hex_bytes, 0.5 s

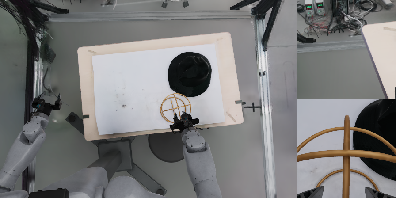R 159 1140 35, -15 77 62, 97 0 24, 32. L -533 1216 140, 2 59 81, 100 3 -5, 83. Camera 1391, 0 100 10, 100 0 0

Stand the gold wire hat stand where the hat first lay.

8097F980D80E8087FDFFF800800800800800800000
